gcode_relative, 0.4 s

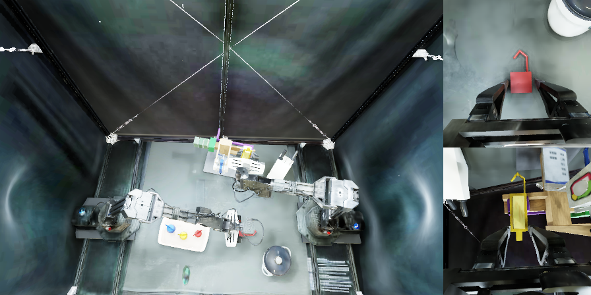R 259 -116 228, 79 -13 -59, 19 98 4, 37. L -46 -98 16, -2 -50 -86, -100 3 0, 61. Camera -205 21 1227, 44 -2 -90, 1 -100 3

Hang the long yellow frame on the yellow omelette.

T1 G91 G1 X0.4 Y-0.4 Z1.0 A0.0 B-0.1 C-0.2 S49.4
T2 G91 G1 X-0.1 Y1.0 Z-0.6 A0.3 B0.0 C0.0 S48.3
